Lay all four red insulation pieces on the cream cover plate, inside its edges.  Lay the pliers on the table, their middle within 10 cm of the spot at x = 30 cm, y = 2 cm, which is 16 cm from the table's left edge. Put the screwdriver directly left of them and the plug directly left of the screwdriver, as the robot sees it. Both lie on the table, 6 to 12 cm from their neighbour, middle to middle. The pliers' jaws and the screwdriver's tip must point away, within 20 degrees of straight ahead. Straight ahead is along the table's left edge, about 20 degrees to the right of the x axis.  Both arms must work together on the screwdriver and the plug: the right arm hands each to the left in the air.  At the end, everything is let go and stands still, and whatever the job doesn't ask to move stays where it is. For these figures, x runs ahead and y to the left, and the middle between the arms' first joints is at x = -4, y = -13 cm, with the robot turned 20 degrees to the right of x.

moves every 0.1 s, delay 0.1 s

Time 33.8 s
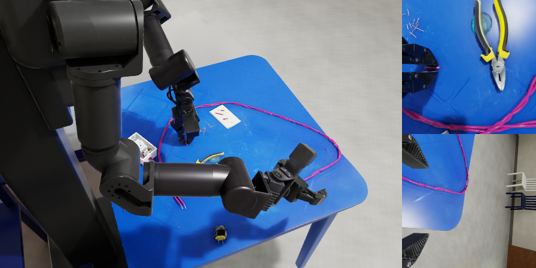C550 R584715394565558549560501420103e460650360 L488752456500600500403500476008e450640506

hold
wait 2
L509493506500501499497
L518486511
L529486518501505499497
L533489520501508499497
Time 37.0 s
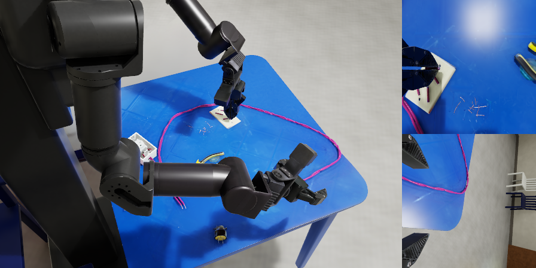C550 R584715394565558549560501420103e460650360 L531746483504600500408504538004e469624508

hold
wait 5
L500506501
L500512501
L498513500
L497512498
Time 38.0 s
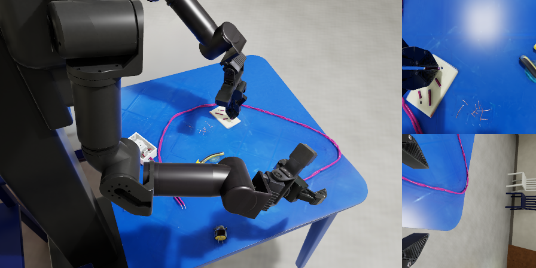C550 R584715394565558549560501420103e460650360 L532748484505600500408505538004e470625506

L498508499
L497506499
L497504499500500500514
L497502499500501500513
L495494494500502501510
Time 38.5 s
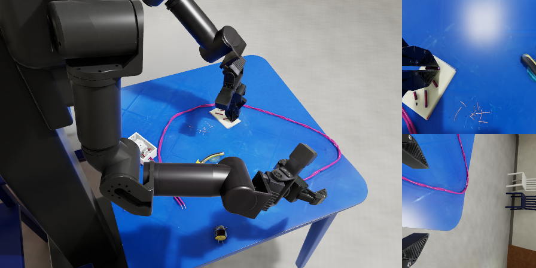C550 R584715394565558549560501420103e460650360 L532750484505600500408505539009e470626503

L493486490
L490483481499503500500e491498521
L487485474498505500500e490501516
L485491473497504501500
L483494472498505501540
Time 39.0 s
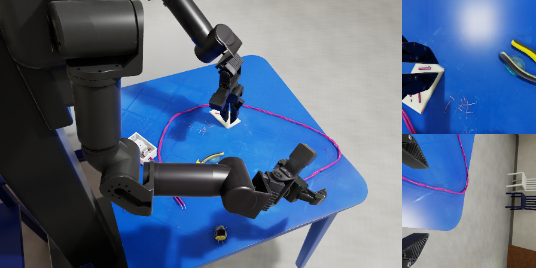C550 R584715394565558549560501420103e460650360 L528744475505600499410505544015e468625510

L482495471498505501540
L485497476498505502540
L485498476499505502526
L483497471499506501515
L486498475498505501507e495507497
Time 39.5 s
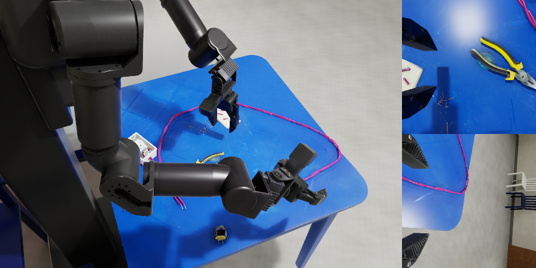C550 R584715394565558549560501420103e460650360 L521741463503600497415504552065e467625510

L486500478498505501500e494508496
L484500473498505502500
L481500469498507502500
L483500470498508502500
L484501474498507502500
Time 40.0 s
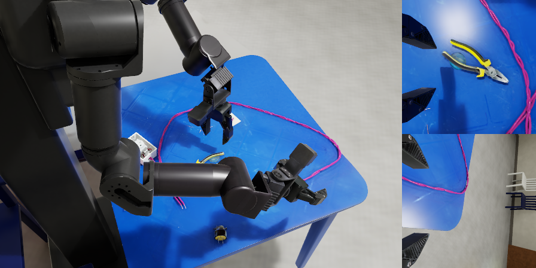C550 R584715394565558549560501420103e460650360 L514740449501600494421505561070e466628507

L486500475498507502500
L486501478498507502500e497507491
L488502480498507501500e496508491
L491502488498503502500
L493501490499504502500
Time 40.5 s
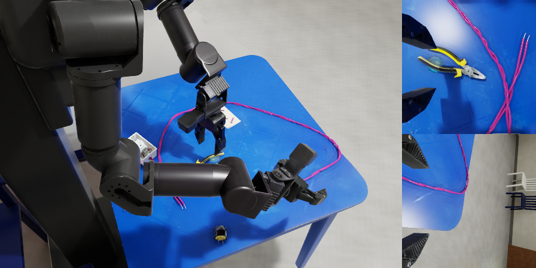C550 R584715394565558549560501420103e460650360 L509740439498600490429505570070e466630503

L495501490499505501500
L495501491499504501500
L496502494499504501500
L497502494499504501500e497505494
L497501494500504501500e497505494
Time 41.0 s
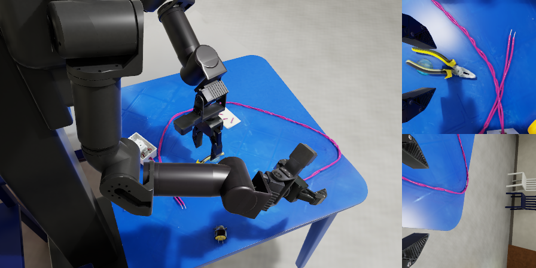C550 R584715394565558549560501420103e460650360 L506741435495599489435505576070e467630501

L494503492499504502500
L495503492498506502500
L497503496499504501500
hold
hold
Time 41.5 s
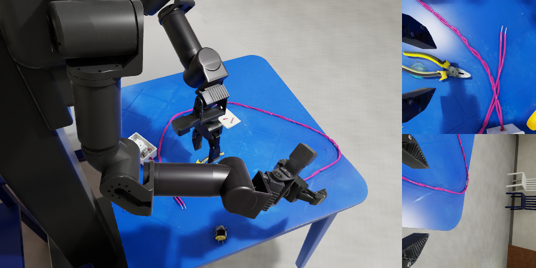C550 R584715394565558549560501420103e460650361 L504742432493599488441505581070e467631497

hold
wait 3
R493501500502504503460 L500513499
R485502500504508507460 L500525498
R478504501505510508460 L496526498
R476503500504510508460e479498494 L495522497
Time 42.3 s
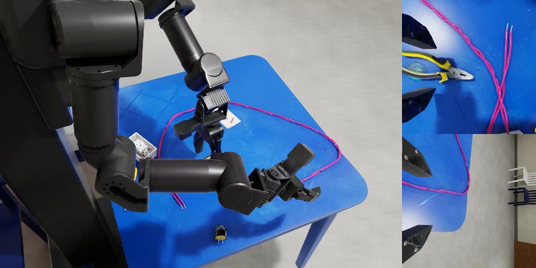C550 R580716394565560547554508416074e456650363 L506748432493599488441506581070e467632493

R473504500504510509471e478496489 L496514497
R470505499503508508481 L496507498
R469505503505509508492 L497503498500501501460
R470506501505510508500e478496501 L497502499500501501460e493506496
R472504499504510508500e480495492 L496501497499499502460
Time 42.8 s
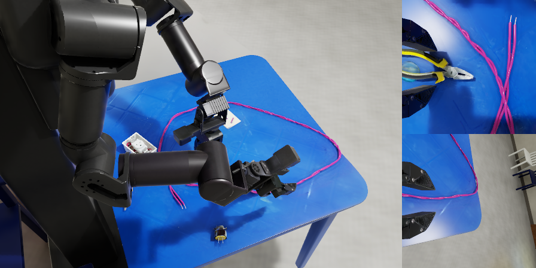C550 R567718395563566540535522409039e445649364 L505752432493599489442505582056e466634488

R470506498503508509500 L496501499499499501460
R470505501504508508500 L494492503500496501460
R471505501504510508500e481493490 L493483507500494501460
R469506500504510509500 L492480514499488500490
R469506500504508509500 L491481521499483499490
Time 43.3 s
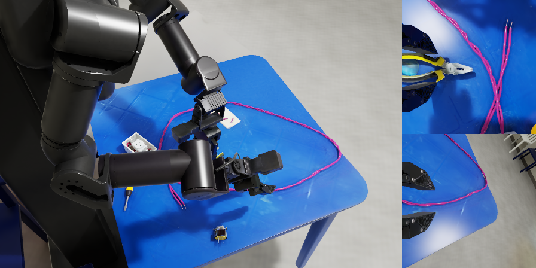C550 R553720395560572534513533407039e436646361 L503748433493599488436505577051e462636495

R470506500504509508500e483491491 L486486526499481500490
R471506498504510508500e483490489 L485489527499481500490
R469506500504509509500 L485492528500481500490
R470506500504509508500 L486494527500481500490
R471505501504509508500e484490491 L487495526500480500490
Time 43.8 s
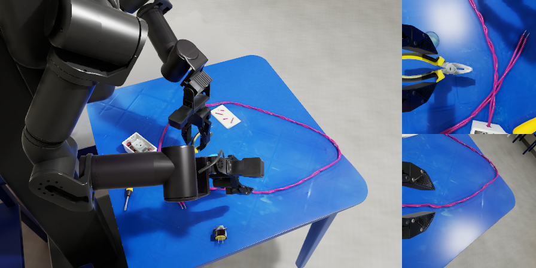C550 R538723395554578531491541409039e427642357 L496742446497599486414505550051e449638512

R469506500504509509500e485489490 L487495526499480499490
R470506500504508508500 L487496525499481499490
R470506501504509508500 L487498526500481500490
R470505502504510509500e486488492 L489498525500480500490e467504507
R469506502504509509500e487488491 L489498524500480500490e467504505
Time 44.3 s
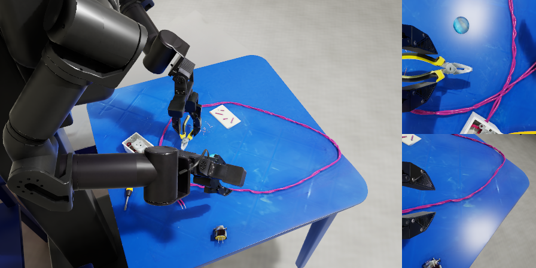C550 R523725395547584528469546417039e419637355 L489741459503599486401505516051e434639520

R469506501504508508500 L488499523500480500490
R469506501504509508500 L488499522499481500490
R470505502504510509500e488488493 L490499522499481499490
R470505502504509509500e489488491 L491500524500480499490
R470505502504509508500 L491500522500480500490
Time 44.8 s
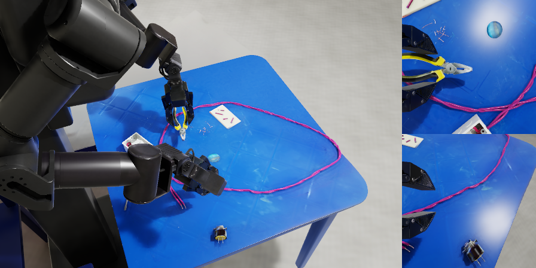C550 R509728396539588527448546428039e413631353 L483741470507599487402505481051e420640522

R469506502505509508500 L491500521500480500490
R469505503505510509500e490488494 L492500520500480499490
R469506501504510509500e491488492 L491500520501480499490
R468506502504508509500 L491500520500480500490
R469506502504509509500 L493500517499480500490
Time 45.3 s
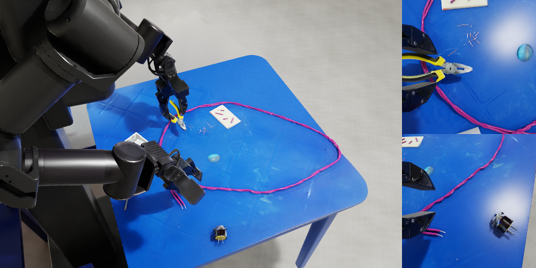C550 R494730397531591529430542443039e408625351 L477741479511599491415505447051e408641519

R470505501504510508500 L494501518500480499490
R469506502504509509500e493488492 L493501517500480499490
R468506502504509509500e495489491 L492501517500480500490
R469506503504509508500 L494501517500479500490
R468506503505509509500 L495501516500479499490e481507470
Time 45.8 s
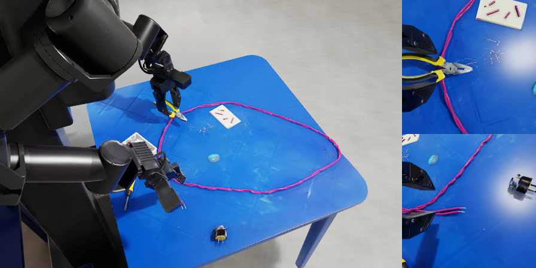C550 R480733398523592531415534459039e404620350 L473742487513599495439504421051e399643510

R470505503505510509500e496490492 L494501516501479499490
R471505501504510509500e499491488 L492502515501479500490
R468506503504508509500 L494501515500479500490
R469506503504509508500 L495501515500479499490
R470506503504510508500e498492493 L494502515501479499490
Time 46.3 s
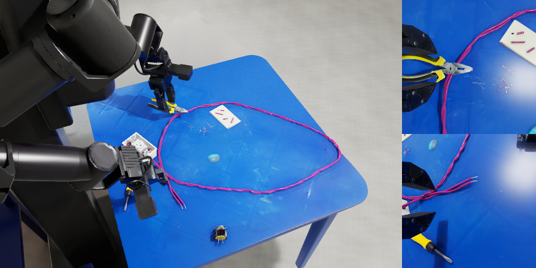C550 R465735400514592536405523478039e401616348 L471743492514599501471505405051e393646495

R470506503504510509500e502493487 L493502514500479500490
R469506504504508509500 L493502513500479500490
R471505505504508508500 L494502514501479500490
R474505504503508507500e502496492 L493503512500481501490
R482504503502506505500e507499485 L494502511500487501490
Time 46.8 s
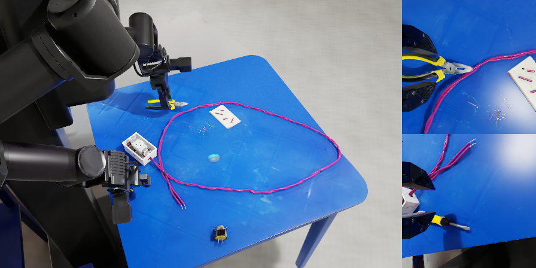C550 R451738402508591541401510497039e400613347 L470743496514599505505504400051e393648479

R484504503502503505500 L495502511501489500490
R486503505502504504500 L495502511502489500490
R489503504502504503500 L494502509501490501490
R491503505502503503500e511503485 L494501510501492501490e500500498
R492503502501502503500e514504480 L494501511502493500490e498500501
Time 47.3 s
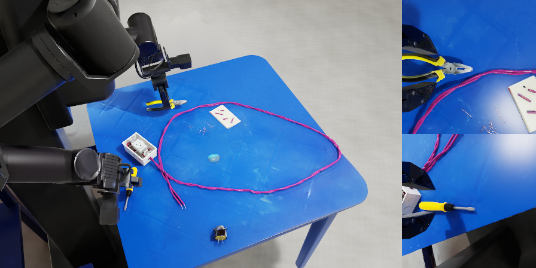C550 R444740404505590544400503506039e401612344 L469744496512599506522503403051e396649470

R494501503501500502500 L496500515503495500490
R497500504 L495501513502489500490
Re511503487 L494502512501482500490
Re514503483 L492503515501479501490
L492504517502478501490
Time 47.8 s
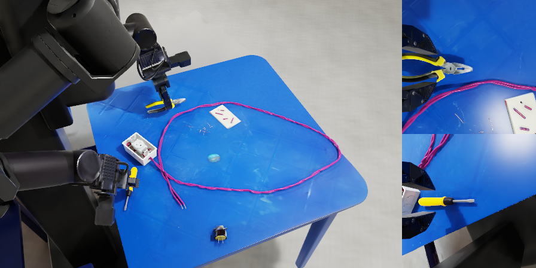C550 R442740404504589545400500508039e405613337 L468744497511599508541503409051e396649470

R500499502 L493503516502487501490
L493503513502496501490
L495502511
L496501510
L495501510
L495501510
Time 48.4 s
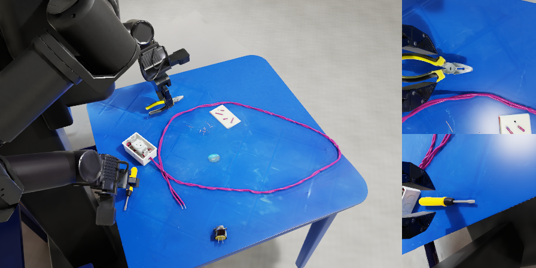C550 R442740404503589545400500507039e407614336 L468745499509599510553504415051e396649471

L496501507
L497501504
L498501502
L498500501
L499500501
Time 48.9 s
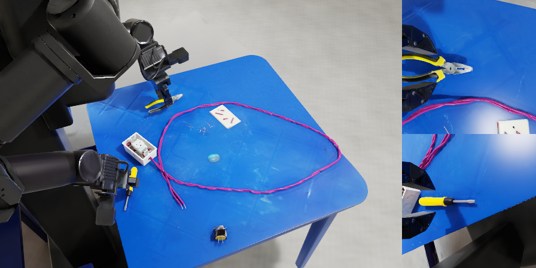C550 R442740404503589545400500507039e407614335 L467745501509599511554505416050e396649472

hold
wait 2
L512506502500508500490
L523512503500516500490
R500512502 L524513505501515500490
R500525505e515519501 L519513506501510499490e511502536
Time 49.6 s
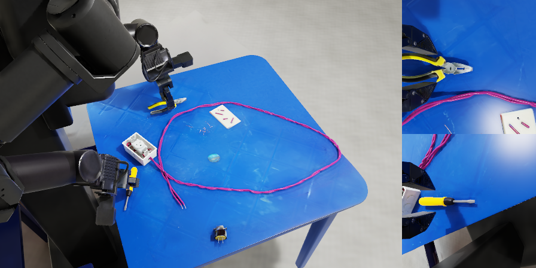C550 R442741404503589545400500507039e408615335 L471749501510599510542505410050e398650479

R501525507500501500500e517521501 L509510503500505500490e504500528
R501520506 L501506506
R500511505 L502502502501501500519
R500505504 L501500498500500500520
R500502503501500500461e506503497 L500500498500500500519e498499508
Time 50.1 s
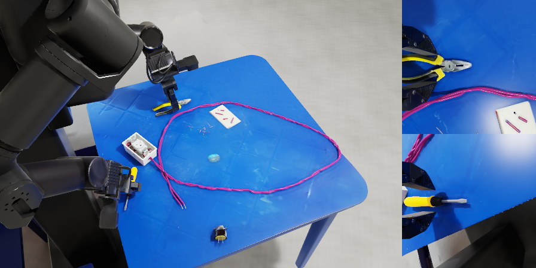C550 R442750407504589545400500508039e413622337 L475752502511599510536505407055e400650488

R500501502500500500461e506502496 L500500499500500500508e498499508
R500501499499499500472 L498501502
R500501499500500500480
R500501499500500500480 L501500498
R499501499500500500480
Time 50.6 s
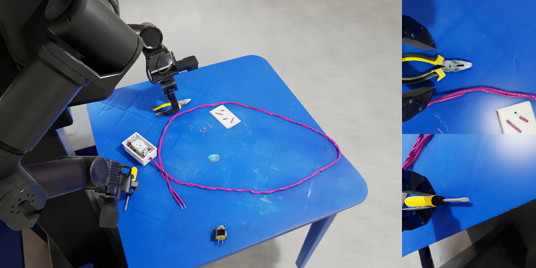C550 R442750408504589545400500508021e414622336 L475752502511599510536505407068e400650489

R500487496 L500491499
R500474492 L501482497
R511461499500496498490 L503475492501505497500
R520454507500492497490 L503472485501509495500e480493512
R527463516501492497490 L501477483501510495473e481492516
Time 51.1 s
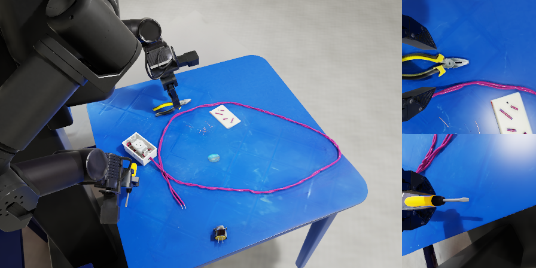C550 R446739406503589545400502504021e413617332 L476744500514598510533505406068e398649489

R525477520501492497490 L500483487502509496473
R527482522501493497490 L500485485502508497479
R529485524501493497490 L501486485502508497492
R530489525501493496490 L501487484501508497500e491494513
R528491524502493496490 L501488485501507497500e492494515
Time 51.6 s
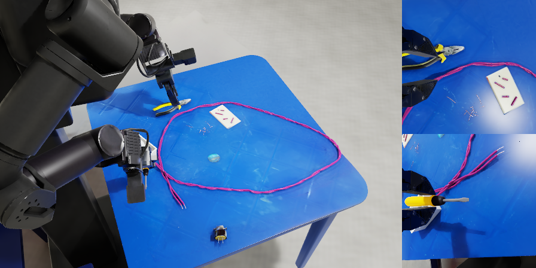C550 R459729415501590544401506490021e419622331 L478735492523597510518506402041e391646494

R528492524502493497490 L501489486502508496500
R529494525501492497490 L502488483502509496500
R526495522501493496490 L500491485501507497500
R526496522501493496490 L502490485501507496500
R526497524500491497490e520521516 L502490484501509496500
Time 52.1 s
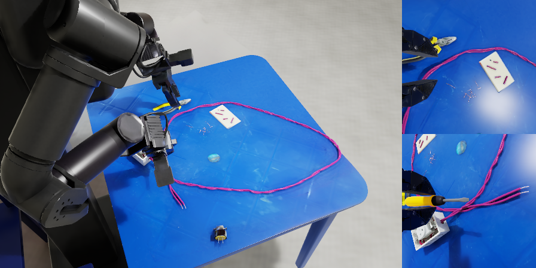C550 R472726425499589545403511477021e428632335 L480729486531595510506508401041e389644499

R523497520501493497490e515516514 L501492486501508497500
R523497521501493497490 L502492487502508497500
R525499522500491497490 L505490483502510495500
R521497518501494496490 L504493488500506496500
R519498516501494496490 L503494489501507497500
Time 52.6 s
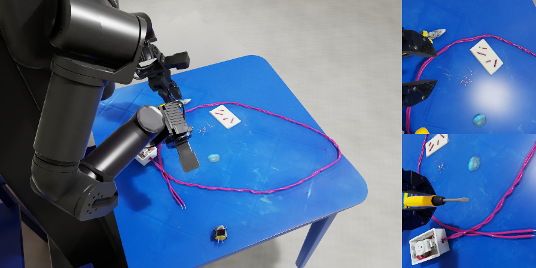C550 R483725435497589545408515464021e438640342 L482725478539592507492511401041e388642504

R519500520501490497490 L504492486502510495500
R526499522501489496490 L505491482502511494500
R526499521501489495490 L504493485502511495500
R522500519501489496490 L505493485502511495500
R520500518500489496490 L505494487502511494500
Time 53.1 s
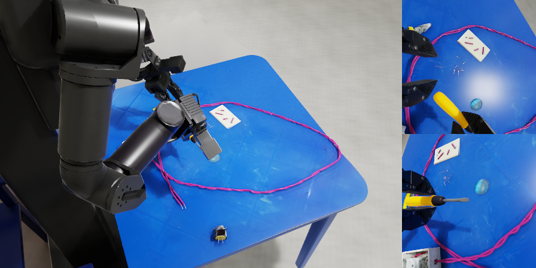C550 R493726444495589545417521449021e450645347 L484721472547588503477516404041e389640511

R519500515500490495490 L504495487502512494500
R517500514501490496490 L503497490502511495500
R510500508500493498490 L502497494501507497500
R510500506500494497490 L502498495501506497500
R507500508500492497490 L503498493501508496500
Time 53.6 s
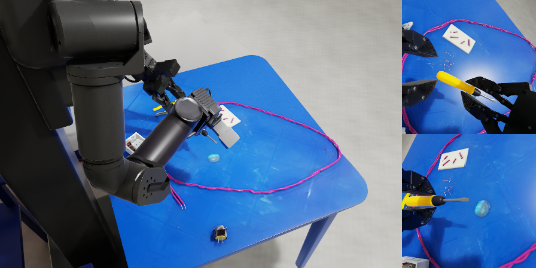C550 R501726450493589544427526436021e461647351 L486719467555583497463521410041e392637517

R508500506500493498490 L501500494501507497500
R507499505500494498490 L501501497502506497500
R506500504500493497490 L502501497502507497500
R505500505501492497490 L501501497502507497500
R506500504500492497490 L502502498502508496500
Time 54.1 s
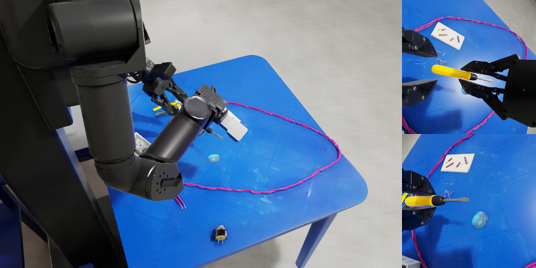C550 R504726453492590543437529428021e468648353 L488719464560580491453526416041e394635522

R507500504500491497490 L502503497502510496500
R505500503500493498490 L501503499502507497500
R503500501
L498501500
R498500501
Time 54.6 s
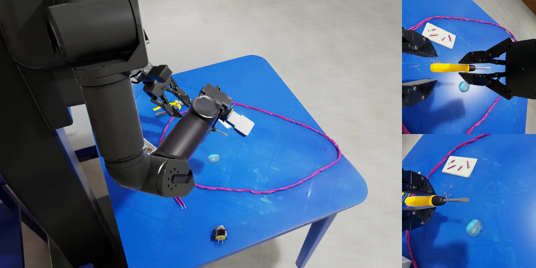C550 R507727454491590542446531422021e472647354 L489719463563577487446531422041e396634525

hold
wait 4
L507508498
L512514497
L515512497
L513509497
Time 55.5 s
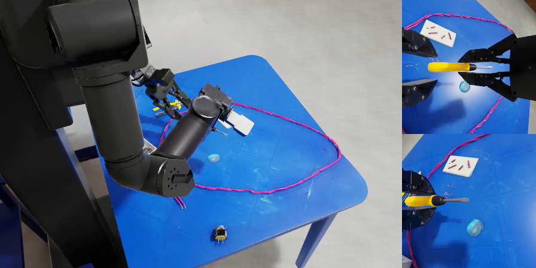C550 R506727454490590542446531422021e473647354 L491723462562577487446531422041e397635523

L511507498499500500500
L509506498
L508505499
L507504498
L506504498
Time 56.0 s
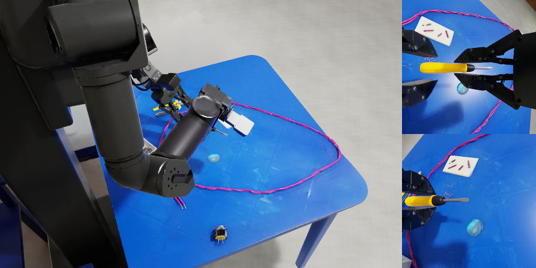C550 R506727454490590542446531422021e473647354 L495727462562577486446530422041e400638521

L505502499
L504502499
L504503499
L503502499500500500460
L503500500500500500460
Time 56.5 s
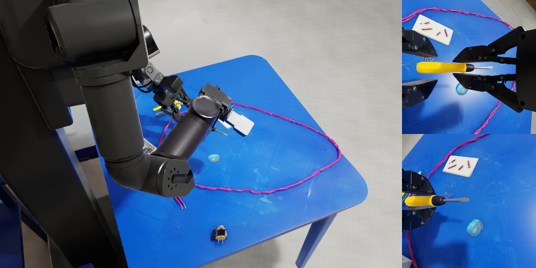C550 R506727454490590542446531422021e473647354 L497729461562577486446530421035e401639520

L502499500500500499471
L501499500500500499480
L501499500500500500480
L501499500500500500480
hold
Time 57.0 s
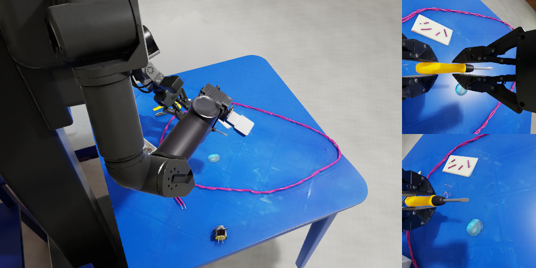C550 R506727454490590542446530422021e473647353 L497729461562577486446530422022e402639520

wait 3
R500499500500500500518
R500499500500500500518
R504492487500500500515
R507486474500500500506
R509488473
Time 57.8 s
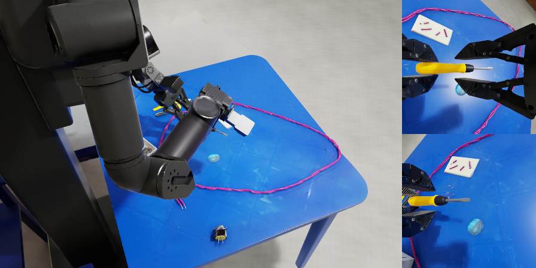C550 R507724451490590543446531422036e472646351 L497729461562577486446530422022e401639520

R506493472500502500500 L492501508500498500490
R505496467500504501500 L484503516499497500490
R506498461498505501500 L477506520499496502490
R504498475499503501500 L482505515500497502490
R503500475499504501500 L483504515499496501490
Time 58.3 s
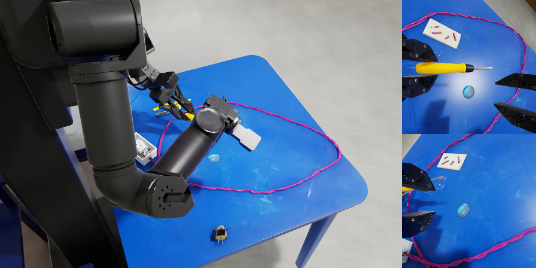C550 R510721436491590542442530424036e471641338 L492729467563577488449529419022e397636523

R504501468499506502500 L480504520498494501490
R505503461498507502500 L475507526498493503490
R505503461498507502505e488487480 L475507526498492503490
R503504462498507502505e487487481 L476507526498491502490
R503504466499506502500 L477507523498492503490
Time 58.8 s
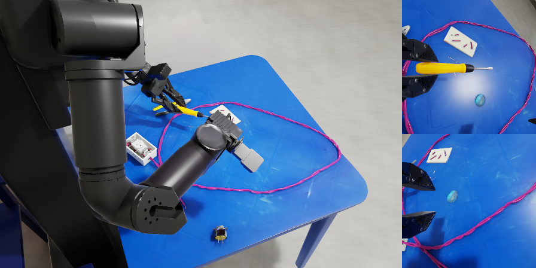C550 R512721420493590542434527430039e467635329 L484730477563577492459524412022e390630527

R502505465499506502500 L476508524498492503490
R503506463498507502500 L477506525498491502490
R502506468498506502500 L478507521499493503490
R502506468498506502500 L479507520498493503490
R502507464498507503500 L480506523497491502490e486490500
